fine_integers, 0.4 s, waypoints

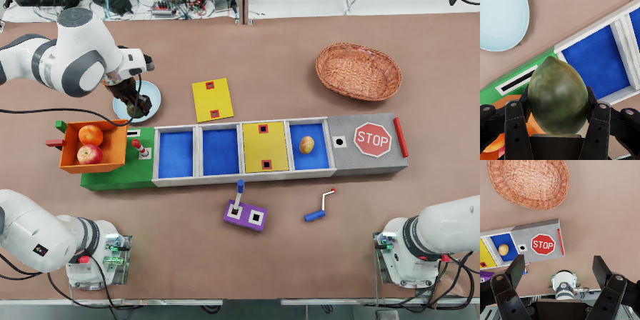R 529 -562 483, -11 0 -99, -12 -99 1, 85. L 382 346 251, -2 -1 -100, -44 -90 2, 55. Camera -80 9 1036, 34 2 -94, -1 -100 -2
52854,-56201,48322,31258,-1960,-1783,8466,38227,34575,25092,30495,-7028,-332,5507

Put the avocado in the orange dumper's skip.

52852,-56203,48327,31258,-1959,-1783,8540,35051,40962,26370,30650,-6947,29,1570
